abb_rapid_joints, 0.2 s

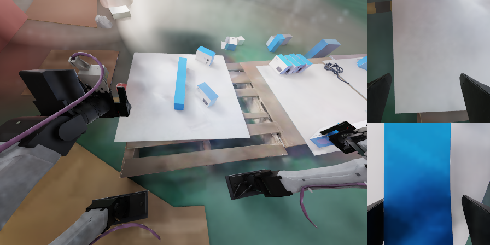R joints -77 120 77 8 -9 -7, 144 -830 49, 33 -75 -58, -91 -41 1, 86. L joints -5 76 60 -21 2 2, 378 261 187, 79 -11 -60, -14 -99 0, 87. Camera 113 57 557, 39 -12 -91, -14 -99 7
T_ROB_R: MoveAbsJ [-77.0,120.3,76.9,7.8,-8.6,-6.7], vmax, fine, tool0;
T_ROB_R: g_MoveTo 85.7;
T_ROB_L: MoveAbsJ [-5.2,75.6,59.8,-21.3,2.3,1.9], vmax, fine, tool0;
T_ROB_L: g_MoveTo 86.7;

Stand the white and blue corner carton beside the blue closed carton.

T_ROB_R: MoveAbsJ [-77.3,112.9,75.4,1.1,-10.1,-7.2], vmax, fine, tool0;
T_ROB_R: g_MoveTo 86.5;
T_ROB_L: g_MoveTo 87.0;
